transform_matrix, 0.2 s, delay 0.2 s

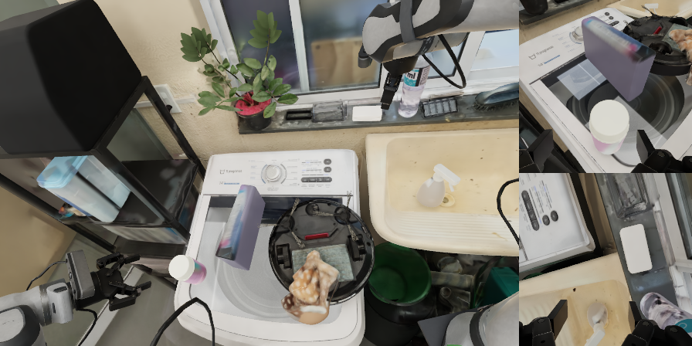R 585 -369 455, 17 3 -99, 79 -60 12, 69. L 317 413 343, 39 -70 -60, -90 -43 -8, 88. Camera -18 -19 998, 65 8 -76, -16 -96 -23
right matrix: 0.593 0.788 0.166 0.585 0.796 -0.605 0.028 -0.369 0.122 0.116 -0.986 0.455; gripper: 0.069
left matrix: 0.197 -0.900 0.388 0.317 -0.569 -0.427 -0.703 0.413 0.799 -0.082 -0.596 0.343; gripper: 0.088

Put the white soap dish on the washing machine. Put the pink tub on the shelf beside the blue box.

right matrix: 0.420 0.899 0.125 0.648 0.907 -0.421 -0.014 -0.365 0.040 0.119 -0.992 0.423
left matrix: 0.130 -0.929 0.346 0.311 -0.562 -0.356 -0.746 0.416 0.817 -0.097 -0.569 0.298
